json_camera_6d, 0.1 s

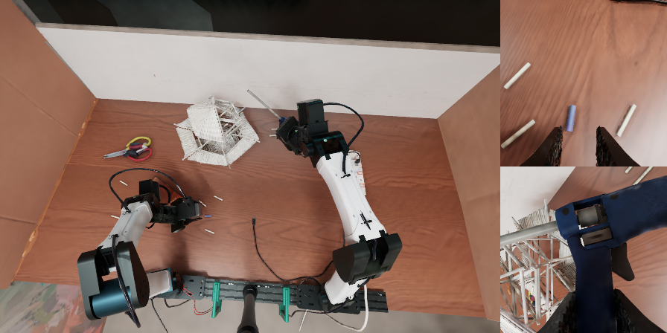R 99 -107 759, -36 -23 90, 64 64 42, 23. L -184 174 840, 69 20 70, 18 89 -43, 20. Camera 914, 0 -40 -92
{"right": {"position": [0.099, -0.107, 0.759], "rotation": [0.679, -0.729, 0.085, 0.640, 0.644, 0.418], "gripper": 0.023}, "left": {"position": [-0.184, 0.174, 0.840], "rotation": [0.702, -0.420, -0.575, 0.180, 0.886, -0.427], "gripper": 0.020}}

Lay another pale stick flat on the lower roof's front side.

{"right": {"position": [0.099, -0.107, 0.758], "rotation": [0.679, -0.730, 0.085, 0.640, 0.644, 0.418], "gripper": 0.000}, "left": {"position": [-0.180, 0.203, 0.841], "rotation": [0.669, -0.346, -0.657, 0.053, 0.905, -0.422], "gripper": 0.020}}
